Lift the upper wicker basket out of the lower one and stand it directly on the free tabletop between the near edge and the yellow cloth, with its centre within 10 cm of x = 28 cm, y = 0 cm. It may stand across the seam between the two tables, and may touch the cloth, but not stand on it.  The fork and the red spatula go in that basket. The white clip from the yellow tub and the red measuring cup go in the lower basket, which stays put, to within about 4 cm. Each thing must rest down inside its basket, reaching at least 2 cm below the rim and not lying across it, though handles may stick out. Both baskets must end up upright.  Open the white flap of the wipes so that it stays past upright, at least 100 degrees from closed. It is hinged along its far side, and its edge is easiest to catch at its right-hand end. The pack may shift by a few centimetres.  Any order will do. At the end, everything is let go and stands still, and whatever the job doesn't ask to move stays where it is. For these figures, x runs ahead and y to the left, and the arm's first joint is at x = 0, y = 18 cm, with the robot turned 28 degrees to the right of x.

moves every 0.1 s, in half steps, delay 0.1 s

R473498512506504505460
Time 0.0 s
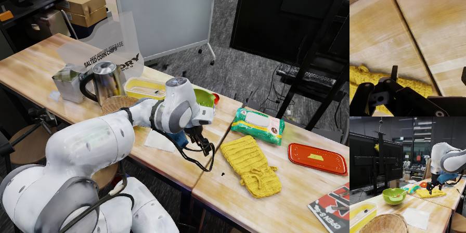C546 R527693384528596493451521585089e441604292

R446498525511506507460
R420496537517510512460
R406492540519512512460
R402490540519514512464
R403488536519514512475
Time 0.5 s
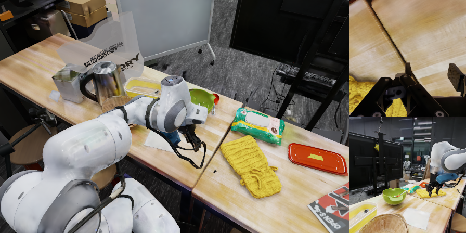C546 R516693391522598500454510588046e442605289

R403488532519514512484
R403488532519514512495
R403490530519514512500
R403492530519516512500
R405492532521516512500
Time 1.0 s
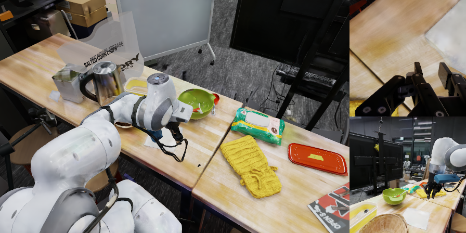C546 R499692399514598510460496592031e442607283

R407494532521516512500
R409494536523514512500
R410494538523514510500
R412494539523514510500
R412494539523516510500
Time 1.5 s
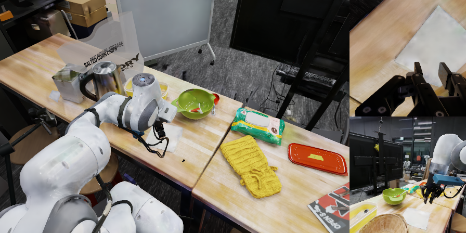C546 R481691406508598520468483593031e442609279

R412494539523516512500
R412494539523516512500
R412494539523516512500
R412494539523514512500
R410494538523514512500
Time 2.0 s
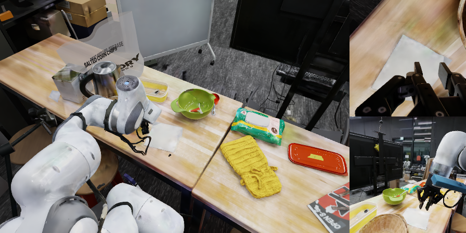C546 R463690414502594533478468592031e442610276

R410494540521514514500e489510493
R437496529515512509500e488508497
R441494529515512509500
R445490531515510509500
R441488533515510511500
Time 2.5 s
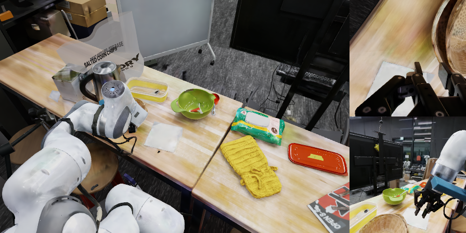C546 R453690419500591541485459590031e441611275

R452490526509506509500
R456492522509506509500
R458494522507506509500
R458494522507506509500
R460496521507504509500
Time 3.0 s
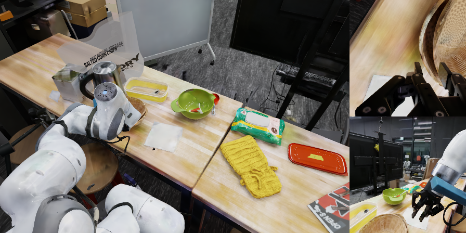C546 R447689421499589546489454588031e441612275

R462494521507504509500
R466494519507504509500
R466494519505504508500
R466496519505504508500
R471496516505504506500
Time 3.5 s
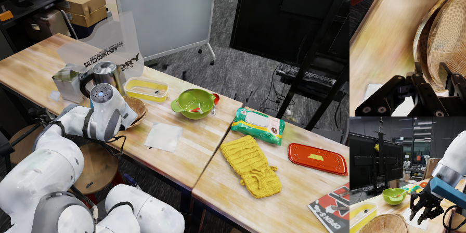C546 R443689423498588548491452587031e441611276

R477496514503502506500e493500507
R481496510503502506500
R485494511
R489494511
R491492511
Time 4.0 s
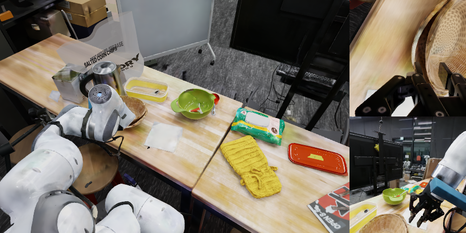C546 R441689424497587549493451587031e440611276

R493494509
R497496508
R499498506
R502500504
hold
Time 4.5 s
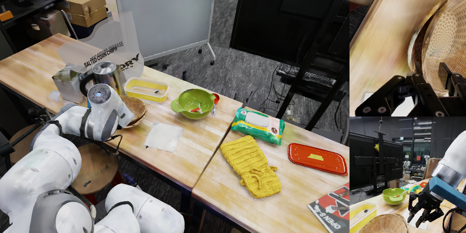C546 R440688425496587550494450586031e440611277

hold
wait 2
R499518510500496500500
R498534518500492500500
R498548524498490500500
R500556528498488500500
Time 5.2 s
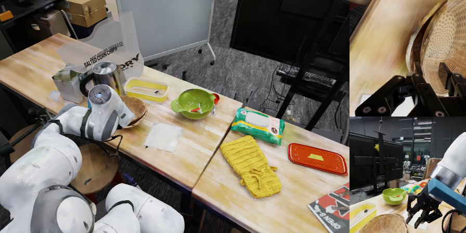C546 R440692427495586551491449586031e441609281

R500552526498492500500
R498544524498494502500
R494538520
R492532519
R492526517
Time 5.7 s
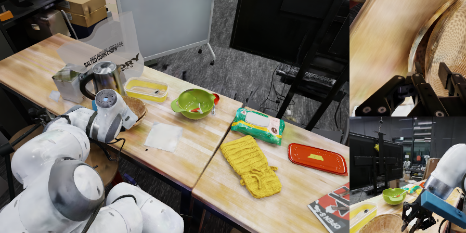C546 R440700431494586550489450586031e443603291

R495522516
R495516512
R495512508
R496508504
R498504502
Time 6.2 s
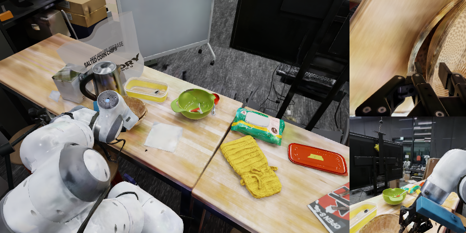C546 R440702433493587550490450586031e445601295

hold
hold
hold
hold
R500500500500498498470
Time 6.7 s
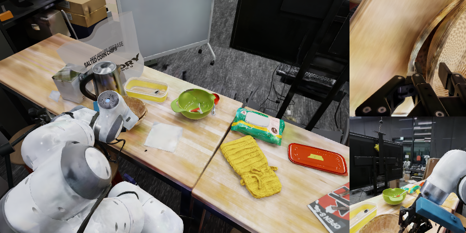C546 R439703433493587550489450586031e445601296

R500500500500500498470
R500488498500500498472
R502476496500500500482
R507454493500500500493
R507438485
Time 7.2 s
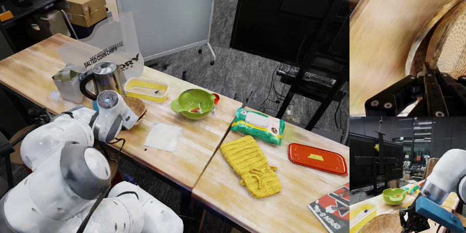C546 R439701434493586550489449585004e444602295

R510420479
R508408475
R509404469
R509404465
R507430466
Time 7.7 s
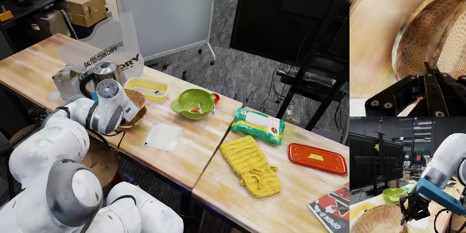C546 R441687433491586551488449585004e442605287

R507456470
R504480474496504498497
R504492476494504497497
R504496478494506499497
R504496478494506499497
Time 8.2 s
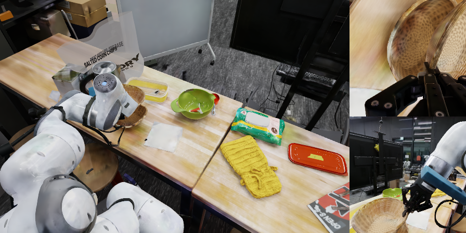C546 R441682432492586551487449585004e440608282

R504494482
R501496486
R503498490
R503502494
R504504496
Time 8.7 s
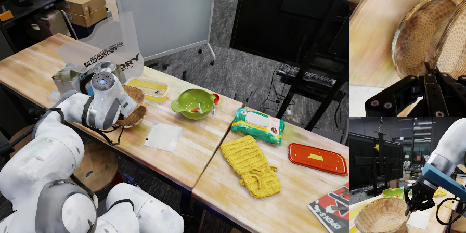C546 R441681430493587550489450586004e440609281

R504506498
R502504500
hold
hold
hold
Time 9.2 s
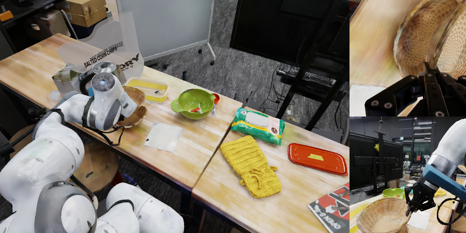C546 R441681429494587549489450586004e441609280

R525500486500496498497
R551500470500494498497
R570500458500490498497
R581500449500488496497
R581500445500488496497
R579500443499488494497
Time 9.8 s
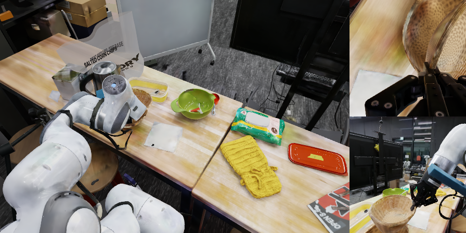C546 R454682423492587548486451586004e443611274

R579498443499486494497
R579498443501486494497
R579498445500486496497
R579500443500486496497
R579500443500486496497
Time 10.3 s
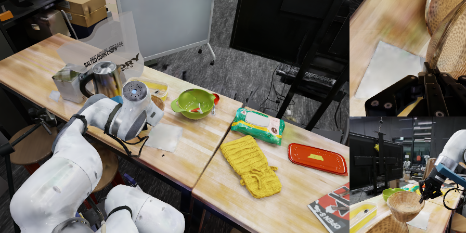C546 R468682414491588547482452586004e444615268

R577498444501486494497
R579498445501486494497e476536474
R583498445501488494497e469534481
R587498445501488494497
R589500443501488494497
